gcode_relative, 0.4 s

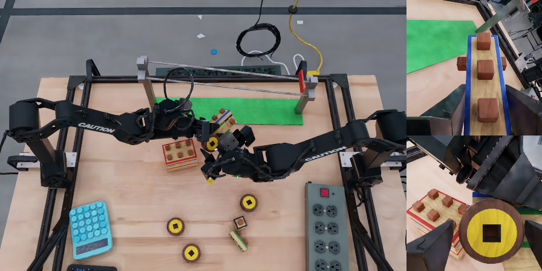R 65 -10 140, 61 62 -49, 71 -70 -1, 63. L 127 -11 135, 28 -86 -43, -51 -51 69, 31. Camera -304 2 1023, 41 1 -91, 0 -100 -1

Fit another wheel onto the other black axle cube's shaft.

T1 G91 G1 X-18.8 Y-17.5 Z13.8 A-0.3 B0.1 C0.4 S64.0
T2 G91 G1 X-0.1 Y0.2 Z-0.3 A0.1 B0.0 C0.1 S0.0
